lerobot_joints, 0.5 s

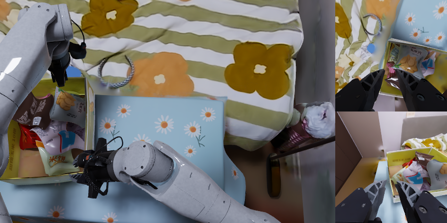R joints -67 -83 33 -102 6 47 37, 267 244 187, -1 82 -57, 100 -3 -7, 26. L joints 11 -54 -8 -53 19 37 -89, 535 335 197, -3 20 -98, -94 -33 -4, 26. Camera 144 -7 1037, 34 2 -94, 7 -100 0
{"right_j1.pos": -67.1, "right_j2.pos": -82.5, "right_j3.pos": 32.9, "right_j4.pos": -101.7, "right_j5.pos": 6.1, "right_j6.pos": 46.6, "right_j7.pos": 37.4, "right_grip.pos": 33, "left_j1.pos": 11.0, "left_j2.pos": -54.1, "left_j3.pos": -7.6, "left_j4.pos": -53.0, "left_j5.pos": 19.3, "left_j6.pos": 36.7, "left_j7.pos": -89.3, "left_grip.pos": 33}

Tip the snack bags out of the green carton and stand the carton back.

{"right_j1.pos": -59.3, "right_j2.pos": -100.2, "right_j3.pos": 26.0, "right_j4.pos": -77.1, "right_j5.pos": 0.0, "right_j6.pos": 37.6, "right_j7.pos": 40.5, "right_grip.pos": 33, "left_j1.pos": 9.4, "left_j2.pos": -63.8, "left_j3.pos": 6.5, "left_j4.pos": -43.7, "left_j5.pos": 18.3, "left_j6.pos": 28.7, "left_j7.pos": -82.5, "left_grip.pos": 33}
